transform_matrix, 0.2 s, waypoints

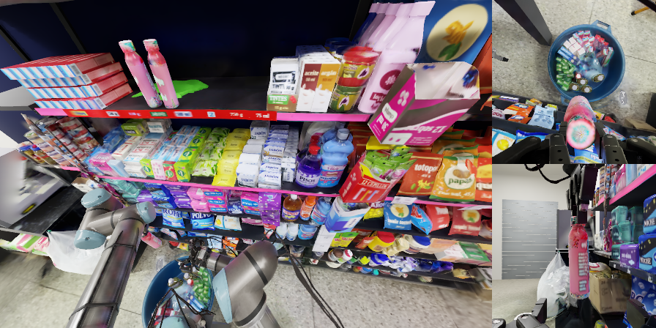R 291 432 897, 14 99 0, 99 -14 0, 87. L 309 596 1023, 0 0 -100, -19 98 0, 33. Camera 80 -16 1773, 69 16 -70, 15 -99 -8
right matrix: 0.001 0.991 0.137 0.291 0.000 -0.137 0.991 0.432 1.000 -0.001 0.000 0.897; gripper: 0.087
left matrix: -0.982 -0.191 0.003 0.309 -0.191 0.982 0.000 0.596 -0.003 0.000 -1.000 1.023; gripper: 0.033

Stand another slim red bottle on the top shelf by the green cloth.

right matrix: 0.001 0.990 0.140 0.304 -0.002 -0.140 0.990 0.475 1.000 -0.001 0.002 0.897; gripper: 0.088
left matrix: -0.982 -0.191 0.002 0.309 -0.191 0.982 0.000 0.597 -0.002 0.000 -1.000 1.023; gripper: 0.000
